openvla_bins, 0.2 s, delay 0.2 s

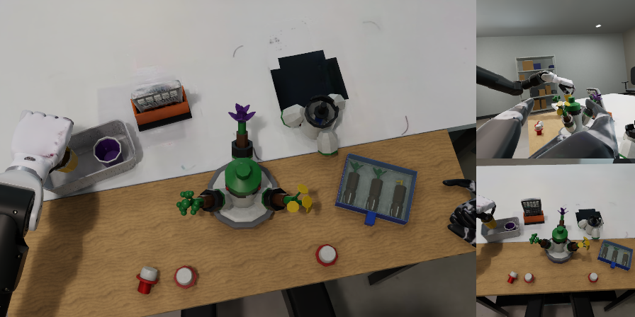R 323 74 804, -94 -21 -28, 7 -89 45, 63, tips 1 83 170, 0 160 180, -12 94 122, -29 102 125, -46 105 121. L -303 -27 932, -14 15 98, 26 -95 18, 1, tips -2 114 155, -2 145 159, 11 110 106, 31 106 108, 49 108 108. Camera 1005, 0 -35 -94

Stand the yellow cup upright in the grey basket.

128 128 128 128 128 128 188 128 128 128 128 128 128 128 128 128 128 128 128 128 128 128 125 129 133 124 126 126 0 128 128 128 128 128 128 128 128 128 128 128 128 128 128 128
